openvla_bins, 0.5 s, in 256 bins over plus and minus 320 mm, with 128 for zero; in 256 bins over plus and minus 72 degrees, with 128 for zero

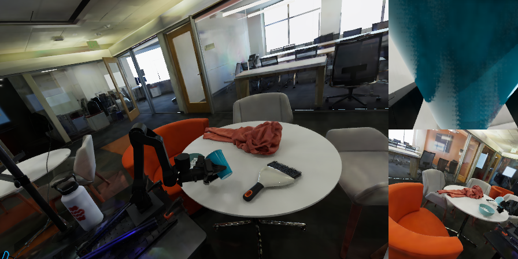R 131 190 736, 99 -11 8, 0 -57 -82, 69. Camera 589, -25 -89 -38

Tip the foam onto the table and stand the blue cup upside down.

128 127 128 39 139 120 198
